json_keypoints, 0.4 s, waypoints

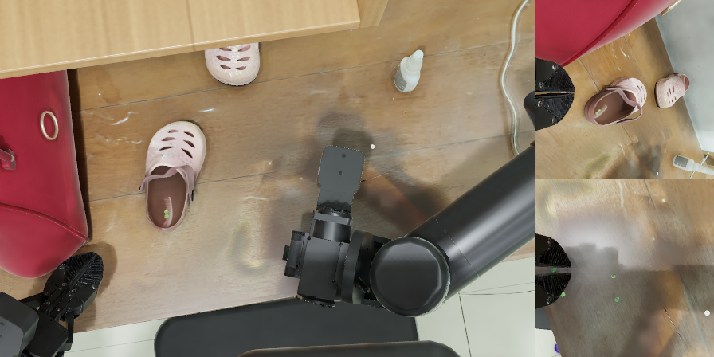R 209 -42 27, 5 -2 -100, -34 -94 0, 6. L 241 246 88, 62 -48 -62, -62 -79 0, 0. Camera 160 30 1069, 16 -2 -99, -15 -99 0
{"right": {"points": [203.8, -39.5, 146.6, 213.7, -29.8, 26.7, 205.0, -53.9, 26.8]}, "left": {"points": [166.7, 303.9, 161.6, 235.1, 237.9, 87.7, 247.4, 253.7, 87.7]}}

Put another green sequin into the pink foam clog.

{"right": {"points": [275.2, 78.9, 182.8, 285.2, 100.7, 64.6, 276.9, 77.5, 62.2]}, "left": {"points": [166.6, 304.0, 161.5, 234.9, 237.8, 87.7, 247.3, 253.5, 87.7]}}
